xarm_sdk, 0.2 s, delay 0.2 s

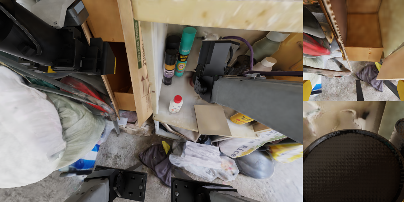R 459 -202 158, 76 -53 -38, -56 -83 2, 63. L 271 189 302, 47 -1 -89, 0 -100 1, 93. Camera 108 12 454, 48 10 -87, 11 -99 -6
right.set_servo_cartesian([459.4, -202.0, 157.6, 177.3, -67.9, -31.7])
right.set_gripper_position(573)
left.set_servo_cartesian([270.5, 189.4, 302.4, 179.2, -27.7, 0.4])
left.set_gripper_position(850)

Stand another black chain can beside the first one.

right.set_servo_cartesian([460.7, -210.2, 151.9, 180.3, -69.0, -37.1])
right.set_gripper_position(511)
left.set_servo_cartesian([270.5, 189.3, 302.4, 179.2, -27.7, 0.4])
